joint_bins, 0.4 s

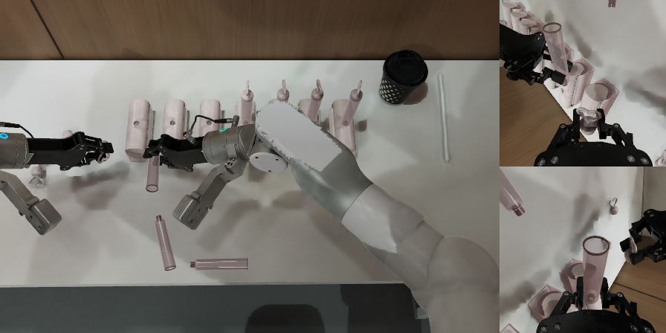R joints 64 9 -76 -55 -27 -34 29, 526 166 90, 15 82 -56, 15 54 83, 20. L joints -90 59 114 -70 28 -53 2, 524 260 109, 32 -71 -63, -19 60 -78, 21. Camera 146 3 872, 42 -1 -91, 1 -100 2

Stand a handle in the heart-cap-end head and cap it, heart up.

114 129 144 119 160 170 142 0 124 136 136 118 46 145 84 0
